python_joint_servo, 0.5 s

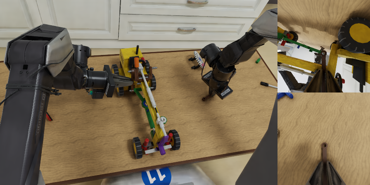R joints 13 130 -74 10 -18 78, 382 -280 308, 10 -21 -97, -91 -40 -1, 8. L joints -14 135 -70 -36 -66 -145, 398 59 411, 2 -97 -23, 97 8 -24, 8. Camera -39 181 992, 54 -20 -81, -19 -97 12
right.servo_j([0.232, 2.266, -1.284, 0.179, -0.323, 1.360])
right.gripper.move(0.008)
left.servo_j([-0.246, 2.360, -1.219, -0.621, -1.148, -2.531])
left.gripper.move(0.008)

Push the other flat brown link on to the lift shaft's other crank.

right.servo_j([0.238, 2.205, -1.384, 0.308, -0.022, 1.492])
right.gripper.move(0.000)
left.gripper.move(0.000)
